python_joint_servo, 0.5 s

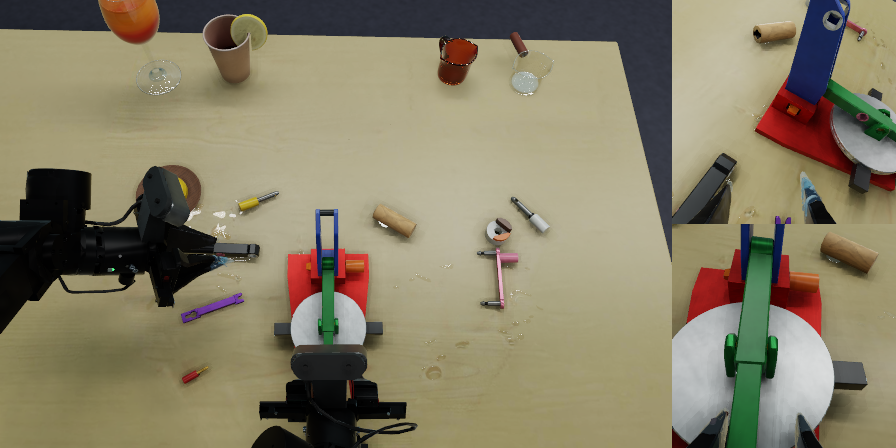R joints 65 109 52 5 55 43, 298 -10 42, 88 -4 -48, -2 -100 4, 31. L joints -1 114 79 -31 57 42, 424 143 96, 20 -84 -50, -87 -38 30, 35. Camera 158 -11 746, 42 0 -91, -1 -100 0
right.servo_j([1.126, 1.908, 0.909, 0.095, 0.962, 0.751])
right.gripper.move(0.031)
left.servo_j([-0.019, 1.984, 1.376, -0.540, 1.000, 0.733])
left.gripper.move(0.035)

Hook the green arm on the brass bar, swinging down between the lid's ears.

right.servo_j([1.195, 1.840, 0.902, -0.010, 0.986, 0.844])
right.gripper.move(0.033)
left.servo_j([-0.059, 2.133, 1.627, -0.639, 0.764, 0.809])
left.gripper.move(0.033)
